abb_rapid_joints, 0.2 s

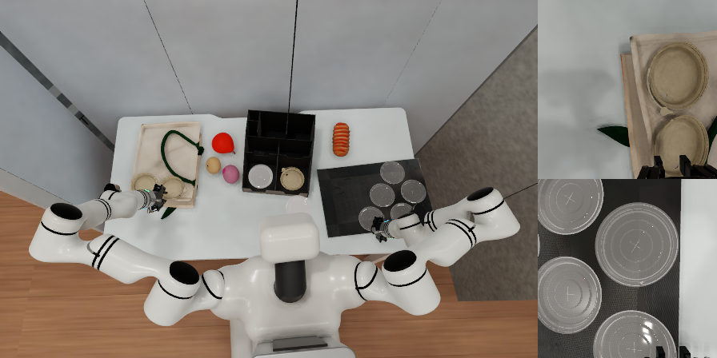R joints 41 58 -11 110 15 -33 10, 200 -343 22, 18 2 -98, -98 -10 -18, 20. L joints -44 -39 2 -95 -107 9 84, 332 404 120, 34 -7 -94, 92 -19 34, 23. Camera -40 37 1278, 34 0 -94, -4 -100 -1
T_ROB_R: MoveAbsJ [40.7,57.9,-10.7,110.0,14.9,-32.8,9.9], vmax, fine, tool0;
T_ROB_R: g_MoveTo 19.6;
T_ROB_L: MoveAbsJ [-44.3,-38.9,2.4,-94.6,-106.8,8.8,83.7], vmax, fine, tool0;
T_ROB_L: g_MoveTo 23.3;

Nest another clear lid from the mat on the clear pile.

T_ROB_R: MoveAbsJ [40.9,58.8,-10.8,109.2,15.2,-32.9,9.8], vmax, fine, tool0;
T_ROB_R: g_MoveTo 4.6;
T_ROB_L: g_MoveTo 23.1;
